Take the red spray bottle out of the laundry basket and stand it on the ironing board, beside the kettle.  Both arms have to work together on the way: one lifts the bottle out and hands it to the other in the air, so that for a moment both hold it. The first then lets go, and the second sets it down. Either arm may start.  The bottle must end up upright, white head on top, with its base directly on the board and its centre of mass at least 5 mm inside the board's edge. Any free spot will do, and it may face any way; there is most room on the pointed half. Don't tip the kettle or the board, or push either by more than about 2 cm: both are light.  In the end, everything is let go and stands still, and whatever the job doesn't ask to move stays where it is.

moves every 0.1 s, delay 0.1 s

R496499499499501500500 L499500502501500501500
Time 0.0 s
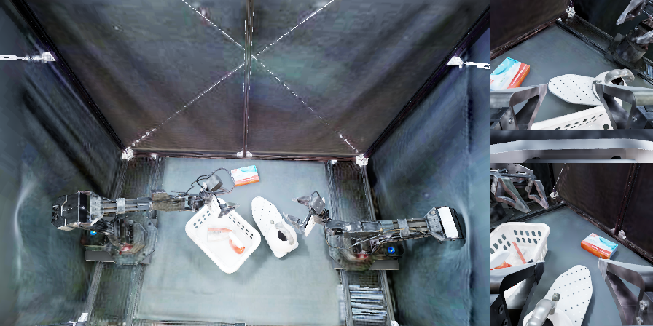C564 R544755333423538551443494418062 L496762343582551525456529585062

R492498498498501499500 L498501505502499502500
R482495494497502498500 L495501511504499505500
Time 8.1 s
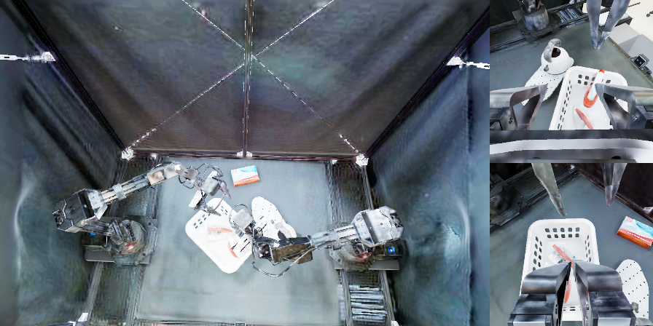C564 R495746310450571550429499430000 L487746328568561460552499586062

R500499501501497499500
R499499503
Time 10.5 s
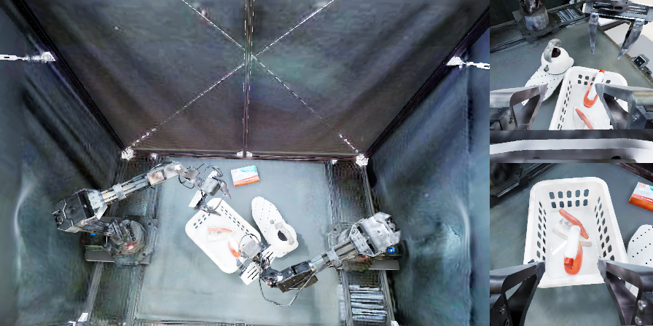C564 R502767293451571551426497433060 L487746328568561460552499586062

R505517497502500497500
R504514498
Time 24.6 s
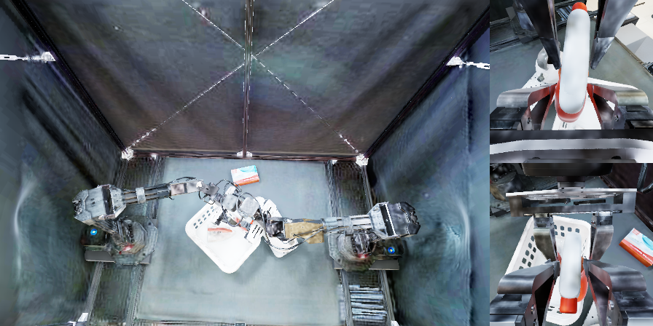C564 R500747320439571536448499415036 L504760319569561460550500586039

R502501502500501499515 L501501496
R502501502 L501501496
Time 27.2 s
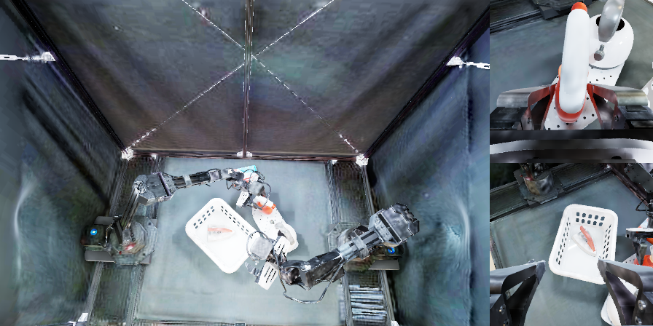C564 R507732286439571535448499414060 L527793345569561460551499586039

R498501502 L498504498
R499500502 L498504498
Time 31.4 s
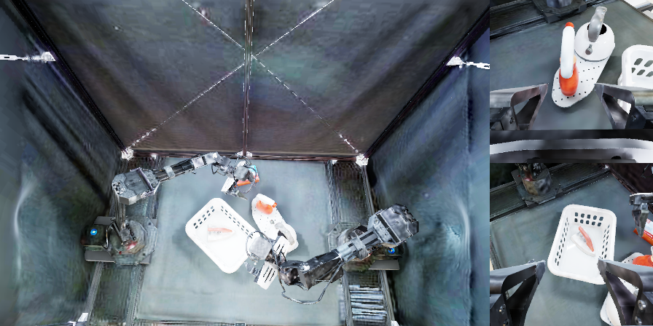C564 R506732287440571536448499415060 L512777353567562459552500585061

L500492500
L500491501
L500492500
L500491501
L501492501
L501492500
L500492501
L500492501
L500492501
L501492500
L501492501
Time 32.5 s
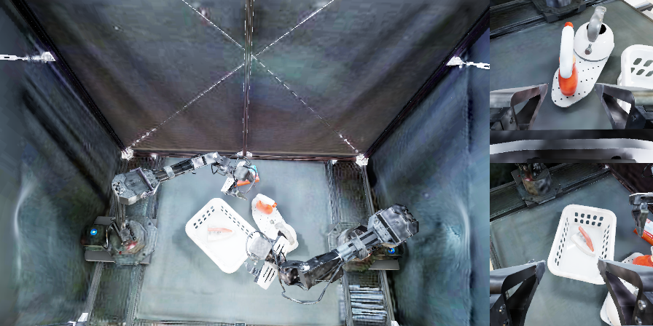C564 R506732287440571536448499415060 L512777353567562459552500585061

L500493501
L501494500
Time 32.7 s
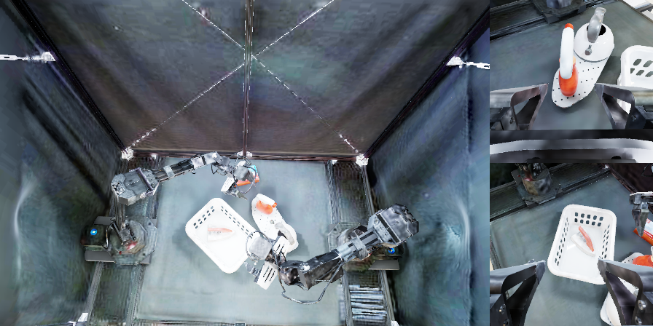C564 R506732287440571536448499415060 L512776353567562459552499585061

L501494501
L501494501
L501494501
L500495501
L500495501
L501494500
L501495500
L501494500
L501495500
L501495500
L501495500
L501495500
L501494500
L500496500
L500497501
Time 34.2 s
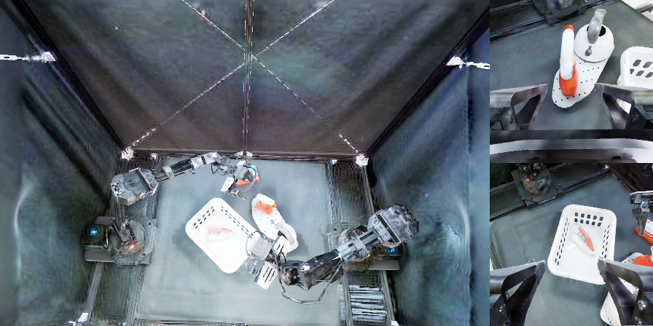C564 R506732287440571536448499415060 L512775353567562460552499585061

L500498500
L501498500
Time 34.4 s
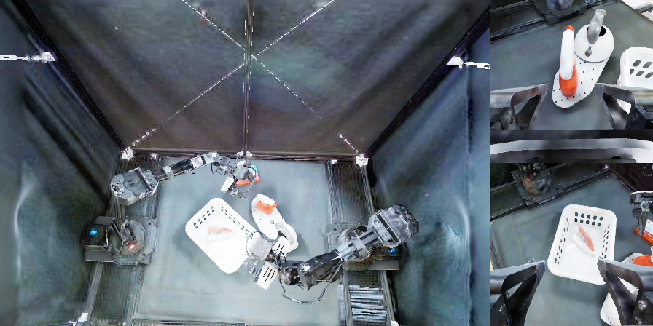C564 R506732287440571536448499415060 L512775353567562460552499585061

hold
hold
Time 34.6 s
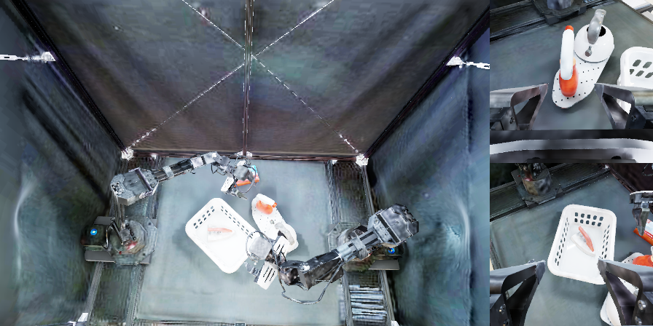C564 R506732287440571536448499415060 L512775353567562460552499585061

done
